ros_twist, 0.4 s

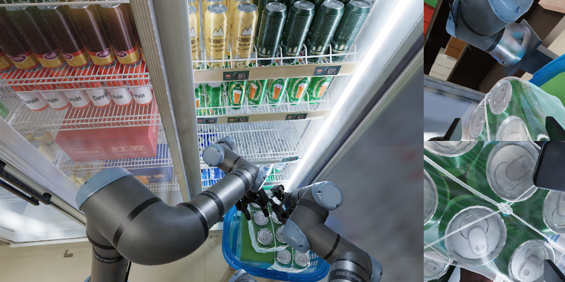R 389 -268 42, 27 12 -96, 77 58 29, 88. L 331 -172 66, -83 -40 -39, 12 56 -82, 88. Camera 73 2 890, 60 0 -80, -1 -100 0

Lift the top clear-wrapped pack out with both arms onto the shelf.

right_twist: {linear: {x: 0.004, y: 0.001, z: -0.007}, angular: {x: 0.00, y: -0.01, z: 0.00}}
right_gripper: {position: 0.088}
left_twist: {linear: {x: 0.002, y: 0.003, z: -0.006}, angular: {x: 0.00, y: 0.00, z: 0.00}}
left_gripper: {position: 0.087}
